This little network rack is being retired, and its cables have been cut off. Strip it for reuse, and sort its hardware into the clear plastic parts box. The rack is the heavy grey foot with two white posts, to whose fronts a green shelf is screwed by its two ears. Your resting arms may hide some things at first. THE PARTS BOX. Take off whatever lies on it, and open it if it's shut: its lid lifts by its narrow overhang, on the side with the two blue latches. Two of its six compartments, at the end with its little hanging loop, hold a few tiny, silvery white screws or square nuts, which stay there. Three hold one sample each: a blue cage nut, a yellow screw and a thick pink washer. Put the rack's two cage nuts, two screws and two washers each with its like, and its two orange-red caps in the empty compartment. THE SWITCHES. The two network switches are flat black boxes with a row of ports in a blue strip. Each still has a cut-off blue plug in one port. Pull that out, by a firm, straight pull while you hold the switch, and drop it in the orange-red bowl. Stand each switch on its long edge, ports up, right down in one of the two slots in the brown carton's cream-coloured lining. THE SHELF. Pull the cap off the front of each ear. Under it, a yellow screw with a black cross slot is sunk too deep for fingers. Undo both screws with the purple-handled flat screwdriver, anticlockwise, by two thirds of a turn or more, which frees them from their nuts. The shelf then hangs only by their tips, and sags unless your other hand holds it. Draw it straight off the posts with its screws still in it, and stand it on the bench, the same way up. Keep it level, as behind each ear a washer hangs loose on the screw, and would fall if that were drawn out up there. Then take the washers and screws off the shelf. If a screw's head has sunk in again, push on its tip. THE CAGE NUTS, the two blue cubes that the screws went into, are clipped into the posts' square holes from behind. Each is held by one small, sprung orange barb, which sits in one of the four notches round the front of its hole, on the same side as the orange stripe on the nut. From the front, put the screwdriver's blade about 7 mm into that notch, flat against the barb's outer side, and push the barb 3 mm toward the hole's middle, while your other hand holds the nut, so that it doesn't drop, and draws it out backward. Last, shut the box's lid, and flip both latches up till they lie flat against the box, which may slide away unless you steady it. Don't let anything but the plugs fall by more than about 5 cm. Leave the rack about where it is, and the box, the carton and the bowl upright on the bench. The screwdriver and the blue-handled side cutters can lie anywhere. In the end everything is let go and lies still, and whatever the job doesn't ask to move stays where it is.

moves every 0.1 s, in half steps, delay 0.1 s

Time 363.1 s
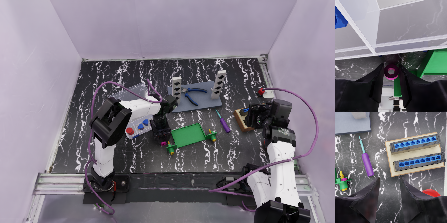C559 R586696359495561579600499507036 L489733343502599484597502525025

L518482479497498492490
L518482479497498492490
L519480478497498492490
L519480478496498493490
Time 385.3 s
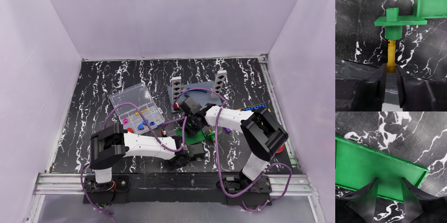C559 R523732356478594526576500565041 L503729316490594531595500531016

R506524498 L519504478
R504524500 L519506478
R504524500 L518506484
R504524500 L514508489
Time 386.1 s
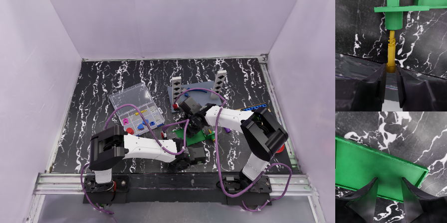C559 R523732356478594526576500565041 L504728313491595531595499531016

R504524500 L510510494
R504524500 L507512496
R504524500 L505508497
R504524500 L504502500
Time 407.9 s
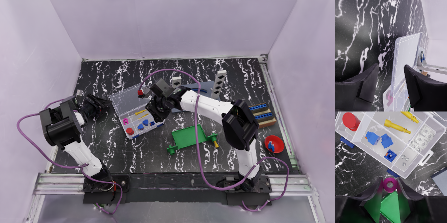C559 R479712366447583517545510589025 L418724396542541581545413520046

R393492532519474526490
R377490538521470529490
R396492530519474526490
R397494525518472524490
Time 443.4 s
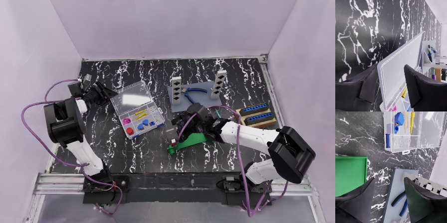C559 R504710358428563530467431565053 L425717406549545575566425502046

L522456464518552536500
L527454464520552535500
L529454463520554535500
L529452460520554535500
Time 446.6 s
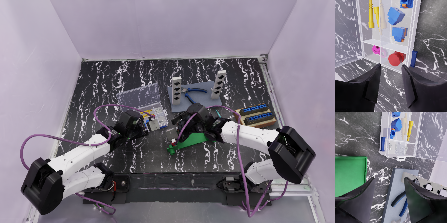C559 R504710358428563530467431565053 L457716357524575562532554422036

L495518482506486501500
L493516485504488500500
L490512485503488501500
L490508485503488501500
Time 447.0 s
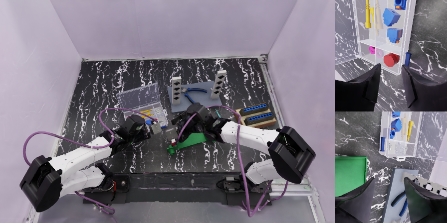C559 R504710358428563530467431565053 L458718355522574564533556424036

L493508481503490501500
L492510479501492502500
L489514476499492503500
L485516481499492506500
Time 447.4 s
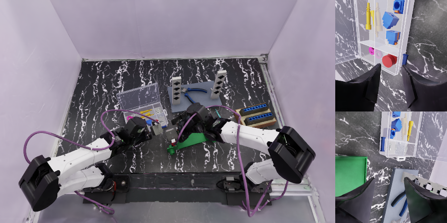C559 R504710358428563530467431565053 L460717353523572566535557426036

L482518483497492507500
L475518487497490507500
L475518490497490507500
L476518489497492507500
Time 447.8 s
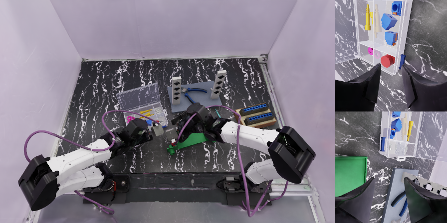C559 R504710358428563530467431565053 L461716352523571566536557426036

L476518489497494507500
L479516490497494507500
L487508494499496506500
L494502499
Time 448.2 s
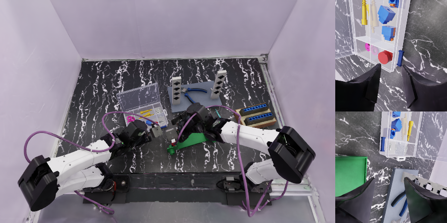C559 R504710358428563530467431565053 L458719351519573566536557426036

hold
hold
hold
L503468512491510494500
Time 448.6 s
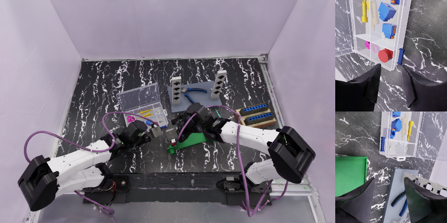C559 R504710358428563530467431565053 L458719351518573566537557427036

L503436527483518487500
L506402543476526480505
L514378553476534473505
L519388552471542473507
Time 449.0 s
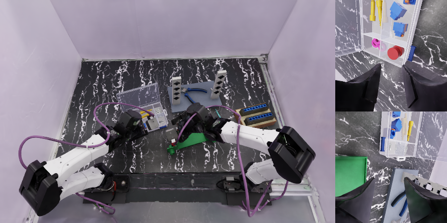C559 R504710358428563530467431565053 L455710356522576562540551424039

L516412547463544476500
L509430551458538475505
L505436556459534472500
L503444557462530470505
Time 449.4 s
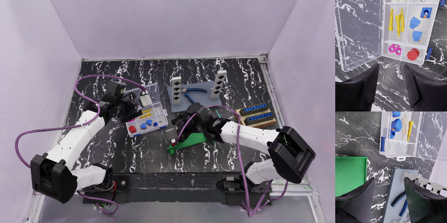C559 R504710358428563530467431565053 L454695369535580548538534414045

L504450554465526468500
L509466532474524474500
L507476533477520474500
L503482538478518476500
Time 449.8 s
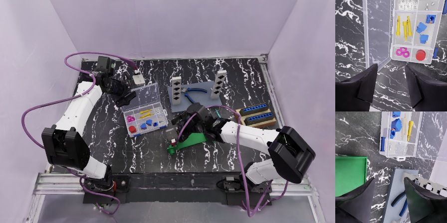C559 R504710358428563530467431565053 L451689380545583533536517408049

L499482548482514478500
L496490550484512479500
L499496536485512481500
L502492529488512481500
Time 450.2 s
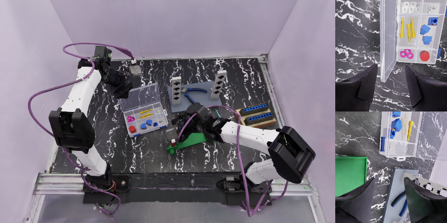C559 R504710358428563530467431565053 L449689389550583525535506407049

L503490527491510482500
L503492519492508484500
L505490508495508484500
L505488508498508485500
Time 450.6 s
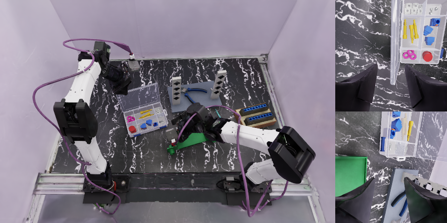C559 R504710358428563530467431565053 L448690394553583520534500406049

L506488510498506485500
L505488516498506485500
L504490514498506485500
L503492512498506485500
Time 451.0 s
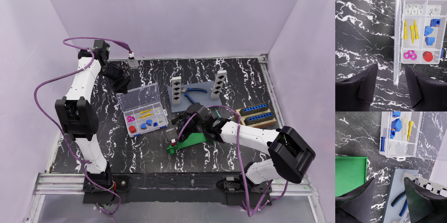C559 R504710358428563530467431565053 L448690395554582518534498406049

L503490512498506485500
L505488508499506487500
L506488506500506486500
L507490500500506488500
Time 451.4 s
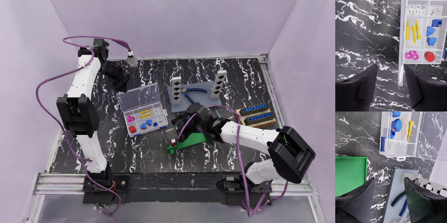C559 R504710358428563530467431565053 L447690397555582517534497406049

L507488500501506487500
L507488500501506487500
L508488502501506487500
L508488502501504487500
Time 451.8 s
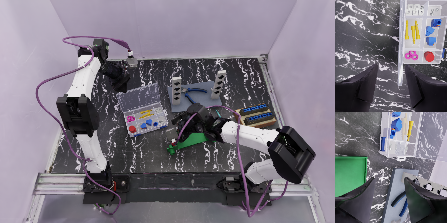C559 R504710358428563530467431565053 L447690397556581516533496406049

L508492502501504490500
L506496498500502496500
L504498500
hold
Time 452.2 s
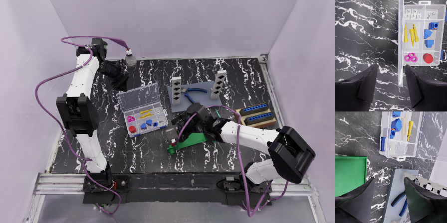C559 R504710358428563530467431565053 L448689397560579516531495405049

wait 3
L503512493
L504522488
L504536481
L505538478
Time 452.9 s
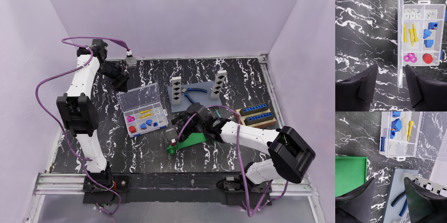C559 R504710358428563530467431565053 L448691397560579514531493405049

L506528480510500501500
L508516483517500501500
L513500473525500506500
L520488464528500511500
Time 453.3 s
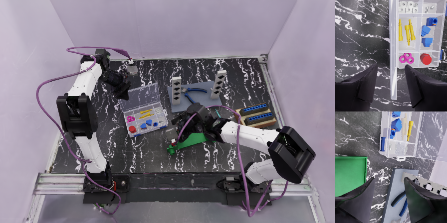C559 R504710358428563530467431565053 L448700392560579511531490405049

L523480455533498515495
L521476454536496520495
L515484453538492523492
L510494456539490525500
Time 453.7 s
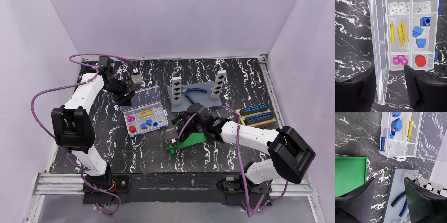C559 R504710358428563530467431565053 L453699383557580519528502404044

L509506459539490525493
L507512462539488525500
L506518468539486525500
L504522469541484524500
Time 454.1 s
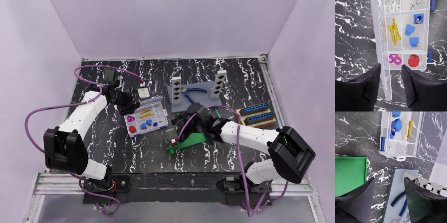C559 R504710358428563530467431565053 L457701373549582530526519405037

L503528472543482523500
L503532475544480522500
L500536481546478521500
L499540487547478518500
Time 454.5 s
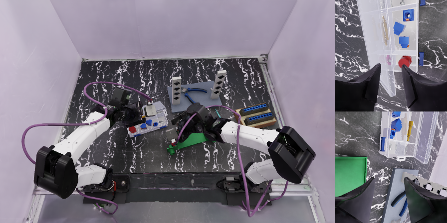C559 R504710358428563530467431565053 L460708363540582541521535409037

L497538492544476513500
L496532498540476508500
L495514508535476504500
L495500508529478498500
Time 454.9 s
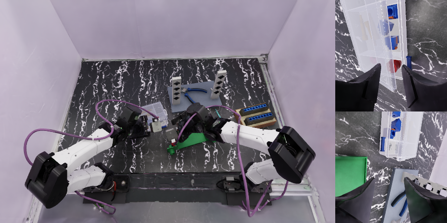C559 R504710358428563530467431565053 L461717356532580551518548414037

L499492506524480497500
L499492498520484494500
L497494499516484495500
L494494499514486496500
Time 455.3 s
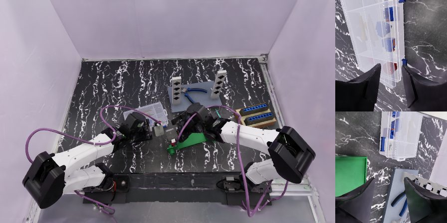C559 R504710358428563530467431565053 L463718355530577557519553418037

L493492500511486495500
L494494494511486495500
L494494490511486495500
L493498488511488498500
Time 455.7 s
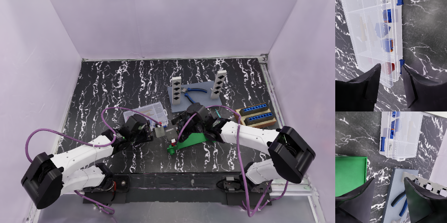C559 R504710358428563530467431565053 L464718353531575558521554419037

L489500490509488499500
L485502498507486500500
L482502502507486500500
L483502503507486500500
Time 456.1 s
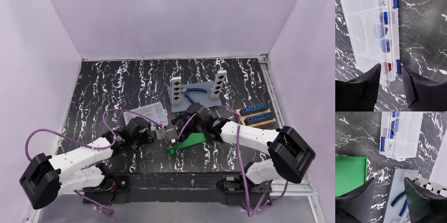C559 R504710358428563530467431565053 L465717352531575559521555419037

L483502503507488500500
L485502502507488500500
L488500503507490500500
L494494506508494497500
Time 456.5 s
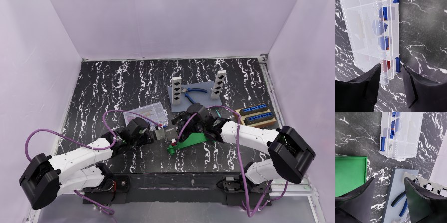C559 R504710358428563530467431565053 L463719351528575560523555420037

L500492507505496497500
L502494506
L503496505
L502498503
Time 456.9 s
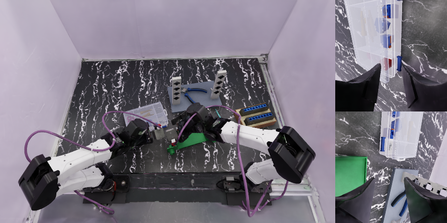C559 R504710358428563530467431565053 L463718352527573562526557422037

hold
hold
hold
L500494504492488498500
L499486510484474494500
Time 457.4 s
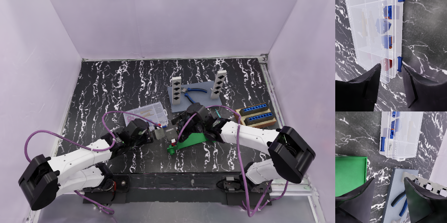C559 R504710358428563530467431565053 L463718352527573563526557422037

L500478514477462493500
L497470518475452490500
L492474514471450492500
L485480510470448493500
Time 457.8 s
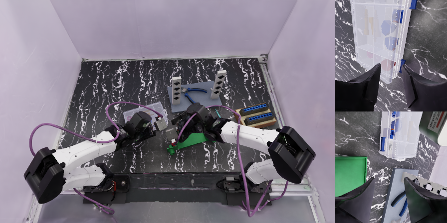C559 R504710358428563530467431565053 L465714355522577560540549423037

L481486507468446494500
L484488508466446495500
L485492510465448494500
L489496512465448494500
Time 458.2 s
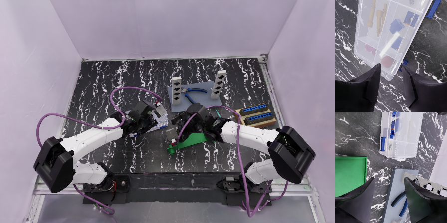C559 R504710358428563530467431565053 L464711359511583554561537430037

L490500511464448492508
L495502510464450492508
L496504509464450492512
L496504509464450492506
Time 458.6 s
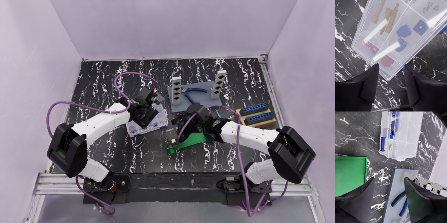C559 R504710358428563530467431565053 L464711364502590544578526443045

L497504507464450492510
L497502507464450492506
L497502507464450492510
L498502504463450490506
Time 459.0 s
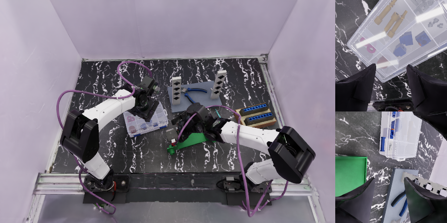C559 R504710358428563530467431565053 L464711369497595532591516461056

L498502504463450490510
L498502501461450491507
L499500503461450491510
L501500502461450491506
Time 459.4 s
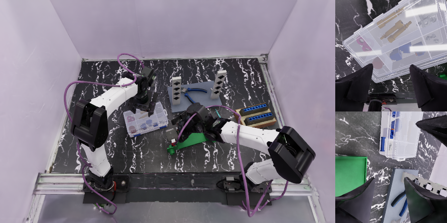C559 R504710358428563530467431565053 L465712375497598519598507483067

L500500500460448492510
L501498497459448491507
L501498497459448491510
L501500494459450491506
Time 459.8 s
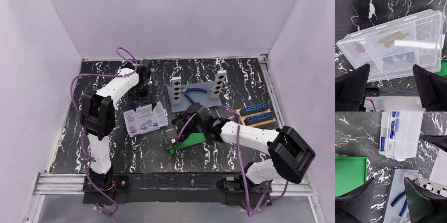C559 R504710358428563530467431565053 L466713381499600507600500506078

L499498484465464494500
L499502479472476497500
L499502477477486498500
L501504483482490497500
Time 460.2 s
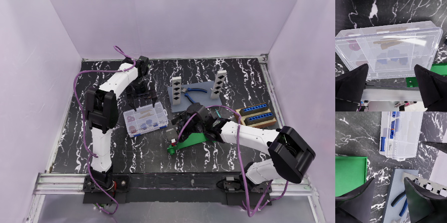C559 R504710358428563530467431565053 L466715383503600497597498523083

L500506488485492498500
L496510486486494500500
L496512486486496500500
L496510486488496500500
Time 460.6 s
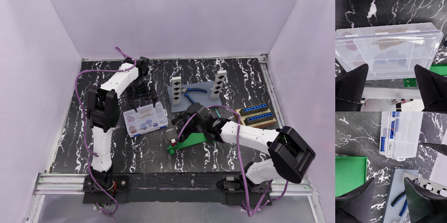C559 R504710358428563530467431565053 L467716383503600494596498526083

L496508486488498500500
L496504486490498499500
L495504484488498500500
L495504484488498500500
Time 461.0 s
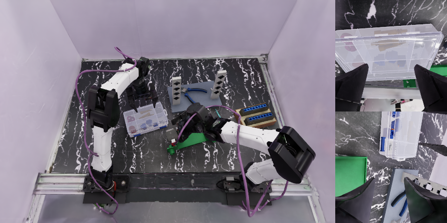C559 R504710358428563530467431565053 L467717383504600494596498527083

L495504484488498500500
L495502484488498500500
L496498486491498501500
L496494490
L500492496
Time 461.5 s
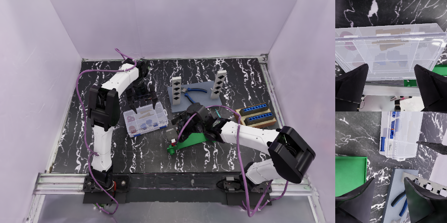C559 R504710358428563530467431565053 L466718382503599490596500528083

L500494500
L501496502
hold
hold
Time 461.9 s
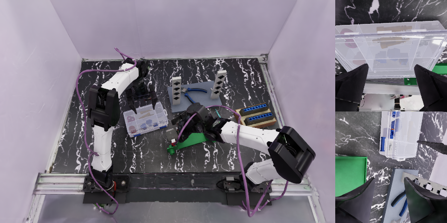C559 R504710358428563530467431565053 L466717381503599489596500528083

L501508502
L501516502
L501524502
L501532502
R477516501497506499500 L500540500
R454530503494514499500 L499542498
R432540505493522500500 L500540500
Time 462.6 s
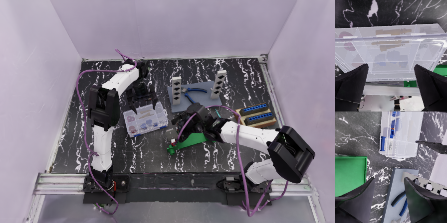C559 R504711359429564531467432566053 L467719382504599490596499528083

R422534504494524502500 L500538500
R439512508497522507500 L500532500
R452504518498522508500 L499526498
R462504519499518510500 L498522497
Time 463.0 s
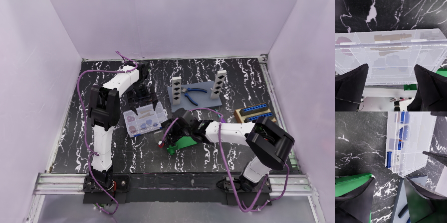C559 R495719358434568533469436570053 L467722382504599490596499528083

R463508516500514507500 L497520495
R467512507499510506500 L497518495
R471508507499506506500 L499510498
R474502507500504507500 L498510497
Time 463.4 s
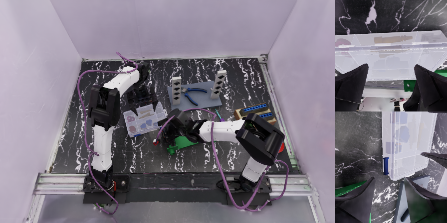C559 R492722361437568537474436572053 L467723382504599490596499528083

R477502508501504509500 L498510497
R481502507500502507500 L497510495
R481502507500502507500 L497508495
R481502507500502507500 L497508495
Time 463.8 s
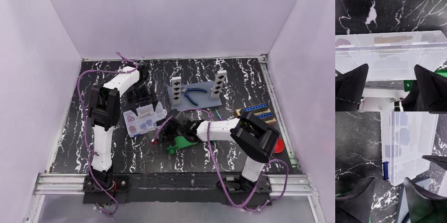C559 R490724362436568537474436572053 L467723382504599490596499528083

R483498506500502507500 L497508495
R483494503500502507500 L497508495
R485490502500502507500 L497510495
R486488500500502507500 L497510495
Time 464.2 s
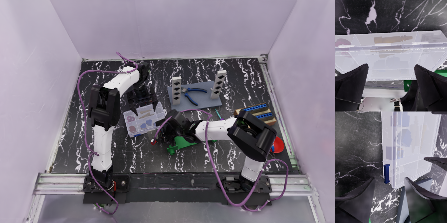C559 R489726363436567537475436572053 L467723382504599490596499528083

R488490500 L497508495
R488492500 L497508495
R491492501 L497508495
R493494500 L497508495
